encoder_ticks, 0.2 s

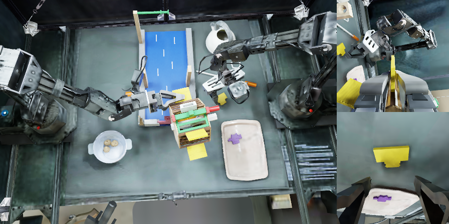R joints -21 8 32 20 70 -143, 33 -199 46, -42 -19 -89, 38 -93 2, 64. L joints -11 6 44 -29 -55 -64, -19 -24 209, 20 -98 0, -13 -3 99, 6. Camera -316 27 970, 32 -1 -95, -6 -100 -1
1805,2142,2414,2278,2841,421,64,1923,2120,2550,1723,1417,1319,6

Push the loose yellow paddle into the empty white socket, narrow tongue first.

1784,2154,2377,2255,2852,400,64,1923,2120,2550,1723,1417,1319,0
